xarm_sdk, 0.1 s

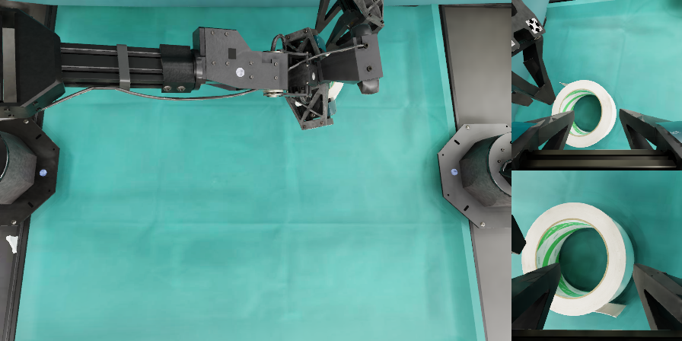R 243 -131 107, -35 51 -79, 94 17 -31, 53. L 148 -127 109, 33 -50 -80, -94 -20 -27, 53. Camera -133 9 680, 21 -3 -98, 0 -100 3
right.set_servo_cartesian([243.0, -131.0, 106.7, -158.7, -32.4, 88.5])
right.set_gripper_position(688)
left.set_servo_cartesian([147.9, -126.5, 108.9, -161.6, -32.3, -88.3])
left.set_gripper_position(694)

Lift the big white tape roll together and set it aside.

right.set_servo_cartesian([250.0, -138.5, 135.1, -160.5, -32.8, 89.4])
right.set_gripper_position(703)
left.set_servo_cartesian([146.0, -116.1, 138.5, -161.5, -33.0, -88.2])
left.set_gripper_position(702)
